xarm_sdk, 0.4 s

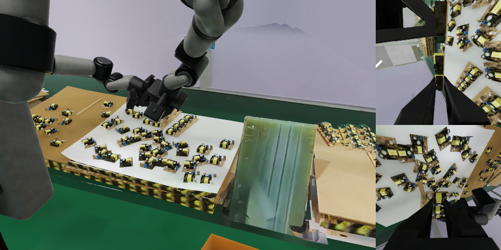R 373 -180 134, 25 42 -87, -4 90 43, 23. L 463 -166 126, 4 -90 -43, -2 43 -90, 16. Camera -343 -499 522, 83 27 -48, 31 -95 0
right.set_servo_cartesian([372.8, -179.5, 133.9, 153.9, 13.8, 175.7])
right.set_gripper_position(216)
left.set_servo_cartesian([463.3, -166.1, 126.2, -115.3, -0.1, -177.7])
left.set_gripper_position(150)

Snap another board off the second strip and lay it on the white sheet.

right.set_servo_cartesian([357.9, -218.5, 150.6, 157.5, 13.8, 176.2])
right.set_gripper_position(0)
left.set_servo_cartesian([463.5, -166.1, 126.2, -115.3, -0.1, -177.7])
left.set_gripper_position(0)
